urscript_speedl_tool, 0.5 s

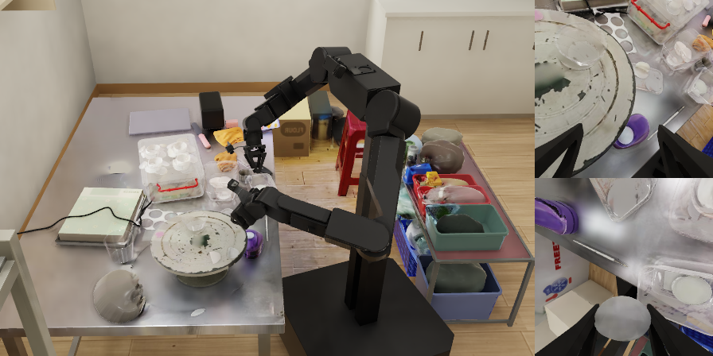R -39 1138 1716, 11 86 -49, -23 50 83, 45. L -83 1073 1382, -49 68 55, 54 -26 80, 73. Camera 1278, 0 56 83, 100 0 0

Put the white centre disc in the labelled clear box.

speedl(in_tool([-0.048, 0.145, 0.094, -0.93, 0.07, 0.00]), a=5) # right
rq_move(151) # right
speedl(in_tool([-0.040, -0.124, -0.013, 0.56, -0.79, -0.53]), a=5) # left
rq_move(66) # left
